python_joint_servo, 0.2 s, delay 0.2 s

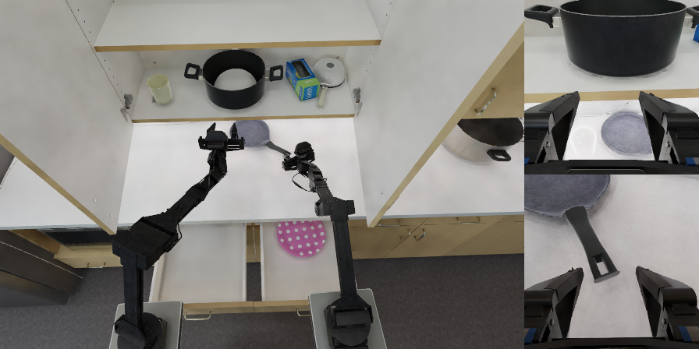R joints 1 69 -37 -81 -18 71, 727 -223 65, 83 31 -47, 34 -94 -1, 55. L joints -29 29 -8 -55 -31 51, 632 44 395, 100 -8 -5, -8 -100 -1, 62. Camera -86 -48 1179, 54 -3 -84, -7 -100 -1
right.servo_j([0.014, 1.204, -0.650, -1.413, -0.321, 1.246])
right.gripper.move(0.055)
left.servo_j([-0.509, 0.501, -0.148, -0.957, -0.541, 0.889])
left.gripper.move(0.062)

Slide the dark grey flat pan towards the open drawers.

right.servo_j([0.027, 1.232, -0.720, -1.491, -0.310, 1.327])
right.gripper.move(0.056)
left.servo_j([-0.535, 0.455, -0.083, -0.930, -0.565, 0.857])
